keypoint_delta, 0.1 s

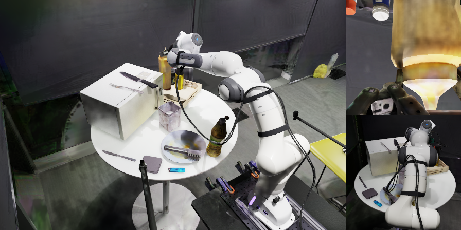R -48 701 1487, -51 56 65, -79 -1 -61, 60. Camera 1031, 0 63 78, 100 0 0

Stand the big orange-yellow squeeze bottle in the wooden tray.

R486512502470505472534507521
